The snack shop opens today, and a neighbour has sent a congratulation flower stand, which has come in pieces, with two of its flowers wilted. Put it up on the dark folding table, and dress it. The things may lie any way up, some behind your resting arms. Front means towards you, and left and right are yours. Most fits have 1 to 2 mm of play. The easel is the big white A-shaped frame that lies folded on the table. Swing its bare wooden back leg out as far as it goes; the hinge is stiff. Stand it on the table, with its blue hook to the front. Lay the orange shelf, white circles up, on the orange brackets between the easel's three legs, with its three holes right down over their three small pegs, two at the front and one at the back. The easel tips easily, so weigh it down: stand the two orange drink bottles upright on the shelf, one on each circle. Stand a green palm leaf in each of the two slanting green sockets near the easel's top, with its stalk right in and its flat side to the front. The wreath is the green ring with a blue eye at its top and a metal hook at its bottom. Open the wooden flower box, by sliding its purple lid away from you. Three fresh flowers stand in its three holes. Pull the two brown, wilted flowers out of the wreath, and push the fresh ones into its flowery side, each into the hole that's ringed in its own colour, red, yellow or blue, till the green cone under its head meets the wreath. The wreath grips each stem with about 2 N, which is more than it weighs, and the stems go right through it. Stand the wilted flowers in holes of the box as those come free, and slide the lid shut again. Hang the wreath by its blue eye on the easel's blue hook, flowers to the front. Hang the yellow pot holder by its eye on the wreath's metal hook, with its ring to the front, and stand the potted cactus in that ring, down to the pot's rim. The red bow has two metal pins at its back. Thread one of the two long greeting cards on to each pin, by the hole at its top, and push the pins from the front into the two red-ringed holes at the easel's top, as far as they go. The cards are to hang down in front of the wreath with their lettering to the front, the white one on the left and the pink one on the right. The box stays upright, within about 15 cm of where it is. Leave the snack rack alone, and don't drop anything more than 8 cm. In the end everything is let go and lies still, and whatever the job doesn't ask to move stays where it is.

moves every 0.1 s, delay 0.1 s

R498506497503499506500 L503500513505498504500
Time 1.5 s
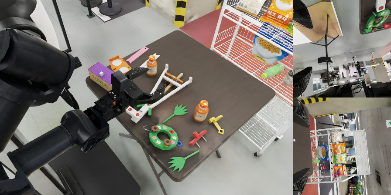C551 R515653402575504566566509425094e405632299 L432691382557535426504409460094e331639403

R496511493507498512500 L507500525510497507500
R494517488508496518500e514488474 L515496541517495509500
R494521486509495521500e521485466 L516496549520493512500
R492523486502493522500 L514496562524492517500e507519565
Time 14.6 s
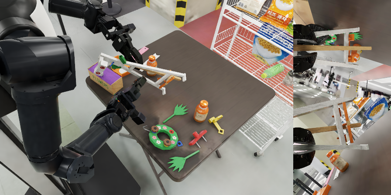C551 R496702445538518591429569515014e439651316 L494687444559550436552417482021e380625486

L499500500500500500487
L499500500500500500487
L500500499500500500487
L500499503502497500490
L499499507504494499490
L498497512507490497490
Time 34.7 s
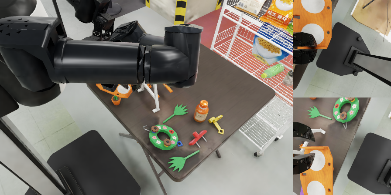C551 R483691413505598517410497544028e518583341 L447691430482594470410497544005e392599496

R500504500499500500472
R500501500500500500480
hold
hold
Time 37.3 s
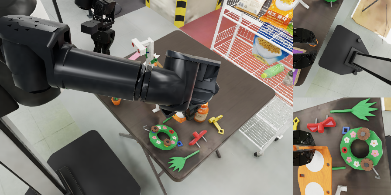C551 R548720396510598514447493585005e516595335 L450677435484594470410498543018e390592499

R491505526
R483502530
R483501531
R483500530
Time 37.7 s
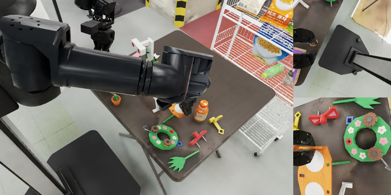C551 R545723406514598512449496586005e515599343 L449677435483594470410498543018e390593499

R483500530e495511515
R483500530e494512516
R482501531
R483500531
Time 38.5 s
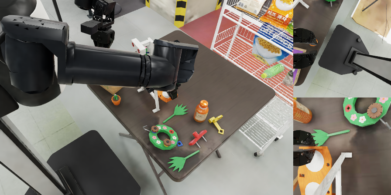C551 R531723429513598512449496586005e511604357 L449677435483594470410498543018e390593499

R489501518
R495500509
R498500504
hold
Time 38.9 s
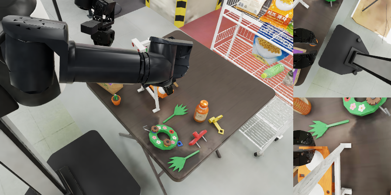C551 R527723434513598512449496586005e509606362 L449677435483594470410498543018e390593499

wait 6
R500500499
R500501499
R500503499
R501505499
R501506499
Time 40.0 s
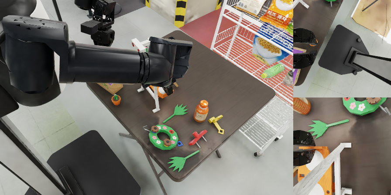C551 R527724435513598513449496586005e509606362 L449677435483594470410498543018e390593499

R500506499
R500506499
R500505499
R501505499
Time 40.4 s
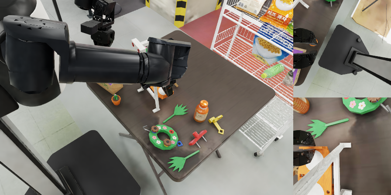C551 R527726435513598513449496586005e508607363 L449677435483594470410498543018e390593499

R501506499
R500504499
R500502498
hold
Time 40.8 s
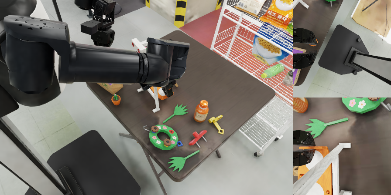C551 R527728435513598513449496586005e507608364 L449677435483594470410498543018e390593499

hold
R500500499500499499514
R500500499500499499514
R500500499500500500512
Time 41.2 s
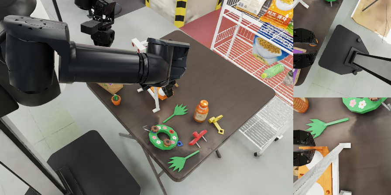C551 R527728435514598513449496586010e507608363 L449677435483594470410498543018e390593499

R500499499500500500506
R499487497
R498476495
R505466488
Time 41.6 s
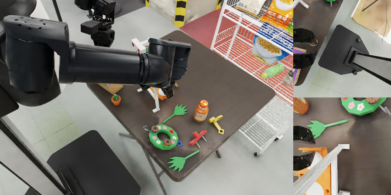C551 R527725433514598512449497586018e509607361 L449677435483594470410498543018e390593499

R508464480
R515470477502509504540
R515477482505518507540
R519487486506524508535
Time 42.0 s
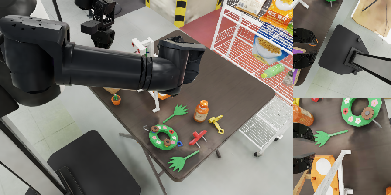C551 R531713426511598514457493590036e514600349 L449677435483594470410498543018e390593499

R517495490505526509517
R516499492505526509507
R519499491505527509500
R519499489505527509500e497511480
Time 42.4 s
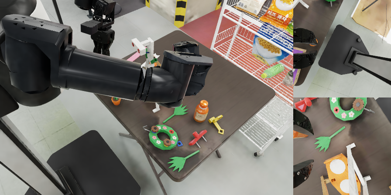C551 R538710422504598519494482598061e515601340 L449677435483594470410498543018e390593499

R519499490505527509500e496511481
R517499490506527509500
R518498491506527509500
R517498491505527509500
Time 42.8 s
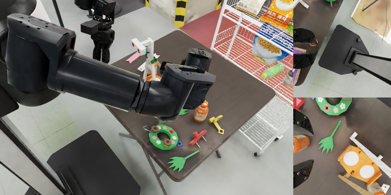C551 R545709419500597526535476590062e513604334 L449677435483594470410498543018e390593499

R518498492505527509500
R518498491505527509500
R518499490505527509500
R518499490506527509500
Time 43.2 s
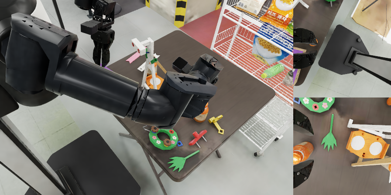C551 R551709416498594534570477567062e512606329 L449677435483594470410498543018e390593499

R519498490506527509500
R519498489505527509500
R519498491505526509500
R518498491505526509500e495509494
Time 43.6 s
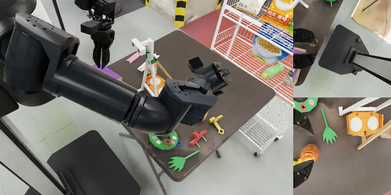C551 R558708413500591542593484533062e511608325 L449677435483594470410498543018e390593499

R519498490505527509500e494510494
R515499492505524508500
R514499493504520507500
R510499495503514505500
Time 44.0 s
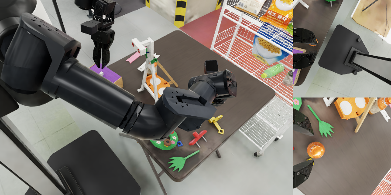C551 R565707409505588548600495498062e509610323 L449677435483594470410498543018e390593499

R508499496502510503500
R503499498501504502500
hold
hold
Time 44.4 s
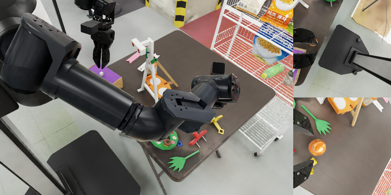C551 R567707408507587549599500486062e509611323 L449677435483594470410498543018e390593499

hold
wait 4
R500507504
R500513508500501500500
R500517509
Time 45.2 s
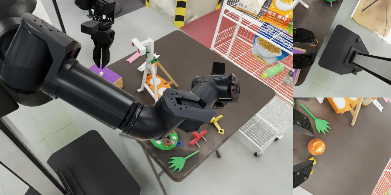C551 R567708409507587549599499486062e509612325 L449677435483594470410498543018e390593499

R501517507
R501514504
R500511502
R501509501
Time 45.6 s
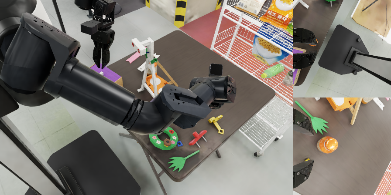C551 R568714413508587549599499486062e508615330 L449677435483594470410498543018e390593499

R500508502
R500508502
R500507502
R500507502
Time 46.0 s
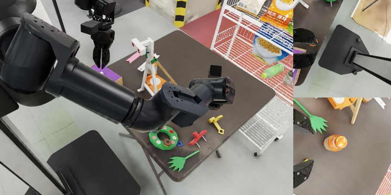C551 R568717414508587549599499486062e508616333 L449677435483594470410498543018e390593499

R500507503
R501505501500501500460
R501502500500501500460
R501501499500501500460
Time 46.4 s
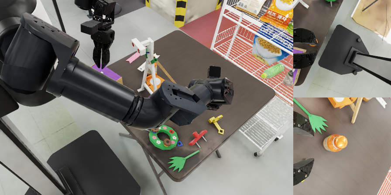C551 R568719415508587549599499485045e507618336 L449677435483594470410498543018e390593499

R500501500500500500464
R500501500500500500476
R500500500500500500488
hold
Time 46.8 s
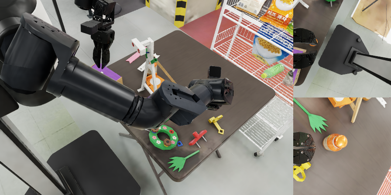C551 R568719415508587549599499485000e507618336 L449677435483594470410498543018e390593499

hold
R500500499500500500540
R500500499500500500540
R499500499500500500540
R500499499500500500537
